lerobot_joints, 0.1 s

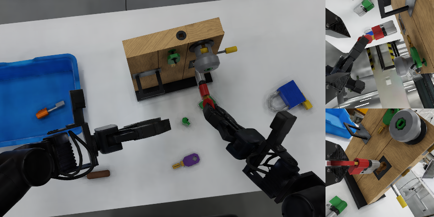R joints 8 -28 25 -94 -64 6 3, 443 -109 155, 77 49 -41, 11 -73 -67, 8. L joints -45 46 -83 -79 108 21 -36, 405 16 229, 18 -96 -21, -26 -25 93, 65. Camera 233 38 1178, 22 -2 -98, -11 -99 0
{"right_j1.pos": 8.4, "right_j2.pos": -27.9, "right_j3.pos": 25.2, "right_j4.pos": -93.9, "right_j5.pos": -63.8, "right_j6.pos": 5.9, "right_j7.pos": 2.7, "right_grip.pos": 8, "left_j1.pos": -45.3, "left_j2.pos": 46.0, "left_j3.pos": -83.4, "left_j4.pos": -79.3, "left_j5.pos": 108.3, "left_j6.pos": 20.5, "left_j7.pos": -35.5, "left_grip.pos": 63}

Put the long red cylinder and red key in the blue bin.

{"right_j1.pos": 12.6, "right_j2.pos": -28.3, "right_j3.pos": 26.1, "right_j4.pos": -95.2, "right_j5.pos": -62.2, "right_j6.pos": 1.3, "right_j7.pos": 8.9, "right_grip.pos": 0, "left_j1.pos": -45.4, "left_j2.pos": 45.9, "left_j3.pos": -83.4, "left_j4.pos": -79.1, "left_j5.pos": 108.4, "left_j6.pos": 20.6, "left_j7.pos": -35.2, "left_grip.pos": 64}
